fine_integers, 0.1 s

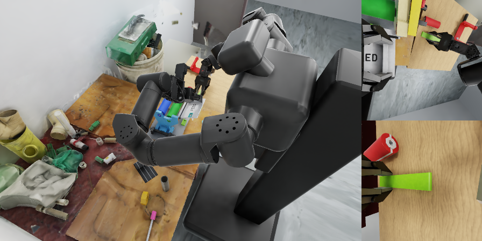R 309 -339 -13, 3 49 -87, -100 7 1, 25. L 249 -129 194, -33 -54 -77, -90 -8 44, 60. Camera -1 540 1028, 25 -52 -82, -90 -44 0
30862,-33933,-1258,-18602,20004,4936,2539,24899,-12887,19388,19128,-15429,1172,6000

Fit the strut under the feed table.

30855,-33922,-1258,-18596,20000,4937,0,25073,-12920,19432,19068,-15403,1144,1838
